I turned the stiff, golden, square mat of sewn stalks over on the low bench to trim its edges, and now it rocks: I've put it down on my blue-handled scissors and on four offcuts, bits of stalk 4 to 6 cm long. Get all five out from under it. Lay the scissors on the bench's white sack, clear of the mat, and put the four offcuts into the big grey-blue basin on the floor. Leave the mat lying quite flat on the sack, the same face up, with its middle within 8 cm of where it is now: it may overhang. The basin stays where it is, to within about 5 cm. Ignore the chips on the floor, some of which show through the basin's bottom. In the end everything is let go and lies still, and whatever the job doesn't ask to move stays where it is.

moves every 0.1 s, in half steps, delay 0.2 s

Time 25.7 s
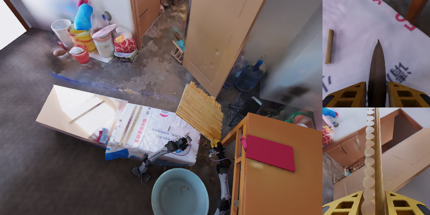C558 R614816366462463584552416486018 L566862376563567540554500416019

L458362535525504464500
L461362528527506464500
L460366527528508466500
L450370538530508468500
L459374530530506468500
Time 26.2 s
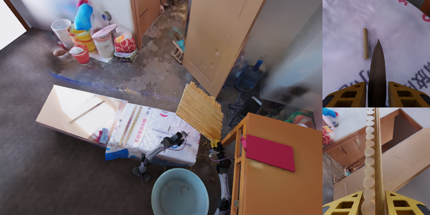C558 R614816366462463584552416486018 L556860387562567541555500417019

L458376528531508470500
L457376526532510471500
L448378534532510471500
L459378525532508471500
L459378521534508472500
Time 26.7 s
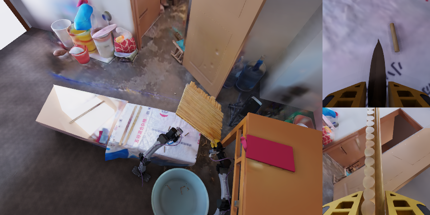C558 R614816366462463584552416486018 L544859397560568542556501417019

L458380519535512474500
L446382526535512474500
L459380521535508474500
L458384519536508475500
L458388516538512477500
